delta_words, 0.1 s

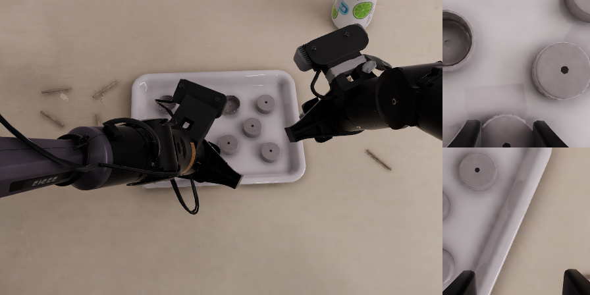R 155 606 336, -21 90 38, 89 1 45, 43. L -16 675 305, 22 89 39, 87 0 -50, 29. Camera 696, 2 91 42, 100 -3 0

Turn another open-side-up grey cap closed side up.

R right 0 tipaway 0 open 1 L left 2 down 2 away 2 tipaway 0 close 11
